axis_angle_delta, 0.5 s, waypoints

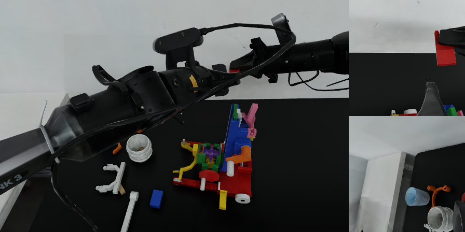R 478 -120 317, 48 76 -44, 14 -56 -81, 5. L 374 -42 361, 74 -49 -45, -33 -86 39, 45. Camera 20 25 635, 68 3 -73, -1 -100 -4

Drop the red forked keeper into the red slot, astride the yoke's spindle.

right position: -2.2 3.7 3.0; rotation: 0.99 0.14 -0.10 8.8; gripper: 0.0
left position: 0.0 0.0 0.0; rotation: 0.55 -0.77 0.31 0.1; gripper: 4.6
